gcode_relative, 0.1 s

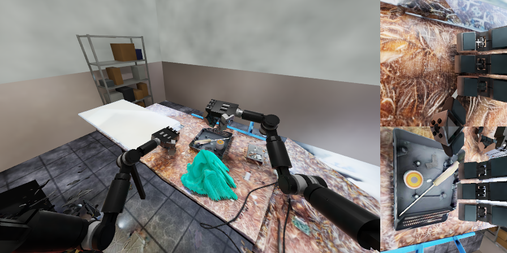R 665 -135 172, 14 -2 -99, -91 -40 -12, 18, tips -113 -70 126, -94 -93 123, -71 -111 123, -47 -128 115. L 638 119 2, -9 19 -98, 99 16 -6, 12, tips -108 75 123, -90 89 118, -66 106 119, -44 125 112. Base. Camera 34 1 600, 83 -1 -55, 0 -100 0

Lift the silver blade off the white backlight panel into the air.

T1 G91 G1 X0.0 Y0.0 Z0.0 A0.0 B0.0 C0.0 S18.2
T2 G91 G1 X-4.7 Y1.0 Z0.3 A-0.3 B0.5 C-1.9 S12.1
T2 M100 (thumb) 0.4 0.9 -0.9
